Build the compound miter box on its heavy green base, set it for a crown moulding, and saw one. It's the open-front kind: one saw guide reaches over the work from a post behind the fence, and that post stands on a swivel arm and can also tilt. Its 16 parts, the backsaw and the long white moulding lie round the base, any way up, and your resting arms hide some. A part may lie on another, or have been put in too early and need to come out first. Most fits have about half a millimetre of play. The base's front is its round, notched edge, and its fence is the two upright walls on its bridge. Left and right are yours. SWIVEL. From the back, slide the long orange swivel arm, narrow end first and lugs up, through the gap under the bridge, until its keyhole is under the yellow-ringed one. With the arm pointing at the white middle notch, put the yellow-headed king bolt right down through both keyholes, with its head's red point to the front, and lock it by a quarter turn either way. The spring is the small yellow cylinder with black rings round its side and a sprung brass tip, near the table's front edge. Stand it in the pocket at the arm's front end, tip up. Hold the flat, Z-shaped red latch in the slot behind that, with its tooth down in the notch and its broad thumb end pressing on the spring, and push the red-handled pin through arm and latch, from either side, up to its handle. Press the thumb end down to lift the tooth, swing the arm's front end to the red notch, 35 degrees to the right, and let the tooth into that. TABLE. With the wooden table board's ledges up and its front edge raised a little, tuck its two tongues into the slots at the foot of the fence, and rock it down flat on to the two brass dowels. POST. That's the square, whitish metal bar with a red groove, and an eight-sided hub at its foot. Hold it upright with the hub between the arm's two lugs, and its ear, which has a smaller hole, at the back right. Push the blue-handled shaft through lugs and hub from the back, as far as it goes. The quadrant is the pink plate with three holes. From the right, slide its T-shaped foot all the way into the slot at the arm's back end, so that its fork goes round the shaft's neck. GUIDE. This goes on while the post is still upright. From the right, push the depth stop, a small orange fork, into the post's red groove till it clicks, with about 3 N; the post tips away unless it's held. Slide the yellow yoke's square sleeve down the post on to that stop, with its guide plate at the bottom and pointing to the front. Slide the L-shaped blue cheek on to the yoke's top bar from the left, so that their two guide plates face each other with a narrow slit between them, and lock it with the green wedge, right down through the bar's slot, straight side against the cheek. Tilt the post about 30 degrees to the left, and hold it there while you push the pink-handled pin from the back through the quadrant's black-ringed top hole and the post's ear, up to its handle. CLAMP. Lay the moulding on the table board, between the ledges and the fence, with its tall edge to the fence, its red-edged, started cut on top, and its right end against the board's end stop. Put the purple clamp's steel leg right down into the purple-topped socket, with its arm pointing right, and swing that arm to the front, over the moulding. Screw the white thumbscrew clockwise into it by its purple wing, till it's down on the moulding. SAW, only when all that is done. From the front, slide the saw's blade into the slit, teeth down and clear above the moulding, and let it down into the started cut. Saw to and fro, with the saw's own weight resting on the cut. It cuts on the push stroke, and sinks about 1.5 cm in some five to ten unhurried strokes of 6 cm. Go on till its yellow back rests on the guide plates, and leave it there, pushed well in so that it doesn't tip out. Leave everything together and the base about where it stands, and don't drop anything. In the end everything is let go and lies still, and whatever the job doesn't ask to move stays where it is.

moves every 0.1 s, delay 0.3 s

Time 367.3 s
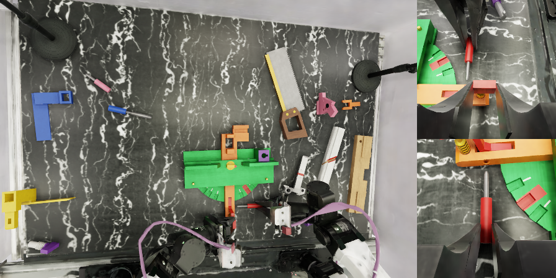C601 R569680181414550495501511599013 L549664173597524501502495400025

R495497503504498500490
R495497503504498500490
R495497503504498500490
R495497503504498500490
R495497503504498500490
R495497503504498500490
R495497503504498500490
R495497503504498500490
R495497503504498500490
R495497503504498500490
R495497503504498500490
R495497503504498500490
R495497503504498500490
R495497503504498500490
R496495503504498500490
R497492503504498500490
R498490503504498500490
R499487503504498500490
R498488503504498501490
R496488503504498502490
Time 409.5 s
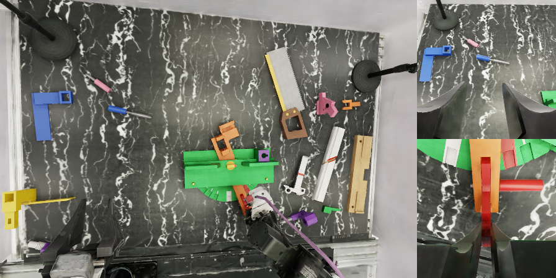C601 R563671176487595527592502539009 L467616216502524597600496499043

R506497507487492492492
R505497506486493492492
R505497506485493492492
R505497506485494492492
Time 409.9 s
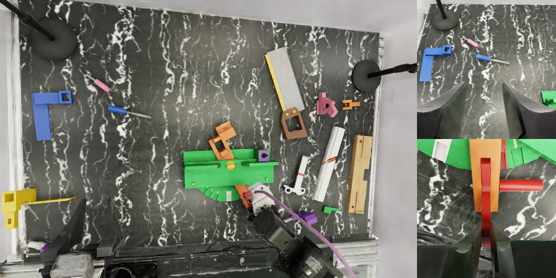C601 R565670178489598518589501546009 L467616216502524597600496499043

R505499506487494493492
R505499505489495494492
R505499506492494496492
R505499507495494497492
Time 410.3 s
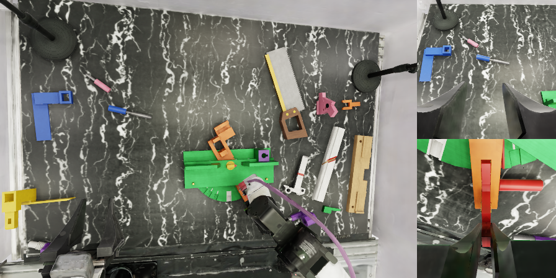C601 R566669180496600505587501549009 L467616216502524597600496499043

R504499508497494498492
R504498509498494498492
R504498510497494498492
R504498510497494498492
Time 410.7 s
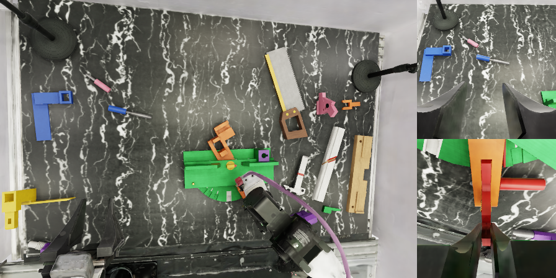C601 R566669180499600499586502550009 L467616216502524597600496499043

R504498510498493499492
R503498510499494500492
R503498510499494500492
R503498510499494500492
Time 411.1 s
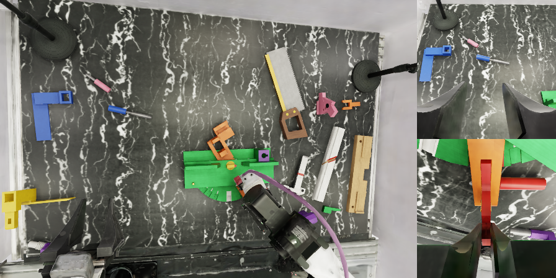C601 R567669180501600496585501552009 L467616216502524597600496499043

R503498510499493500492
R503498511499493500492
R503498511500493500492
R503498511500493500492
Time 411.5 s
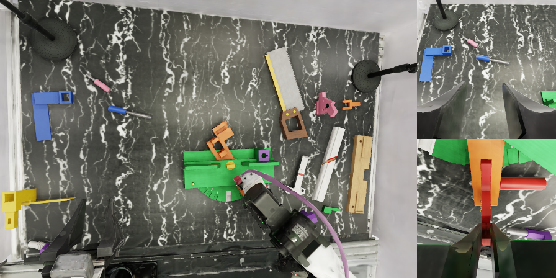C601 R567669181501600496584501554009 L467616216502524597600496499043

R503498511500493500492
R503498511500493500492
R503498511500493500492
R502498511500494501492
